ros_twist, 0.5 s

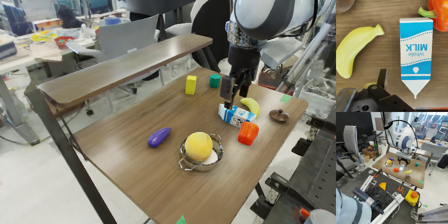R 541 -27 70, 0 0 -100, -3 100 0, 75. Camera 302 469 402, 59 -57 -58, -70 -71 -1

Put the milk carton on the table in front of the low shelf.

twist: {linear: {x: -0.003, y: -0.004, z: -0.065}, angular: {x: 0.00, y: 0.00, z: 0.02}}
gripper: {position: 0.075}
